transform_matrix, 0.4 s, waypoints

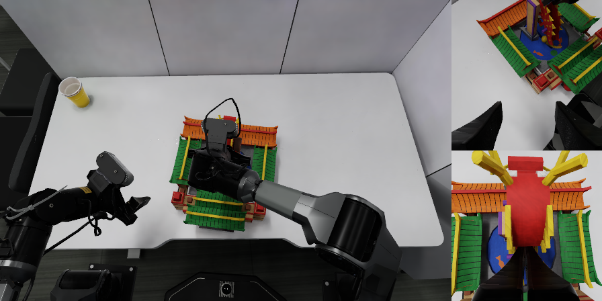R 313 16 173, 54 -12 -83, -15 -99 4, 0. L 197 213 213, 40 -41 -82, -71 -71 1, 59. Camera 2 -5 852, 42 2 -91, 1 -100 -2
right matrix: 0.827 -0.154 0.540 0.313 -0.105 -0.987 -0.121 0.016 0.552 0.043 -0.833 0.173; gripper: 0.000
left matrix: 0.582 -0.707 0.402 0.197 -0.575 -0.707 -0.412 0.213 0.575 0.008 -0.818 0.213; gripper: 0.059

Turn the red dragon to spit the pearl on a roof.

right matrix: 0.800 -0.157 0.579 0.299 -0.130 -0.988 -0.089 0.019 0.585 -0.004 -0.811 0.188
left matrix: 0.580 -0.708 0.402 0.197 -0.576 -0.706 -0.412 0.214 0.576 0.008 -0.817 0.214
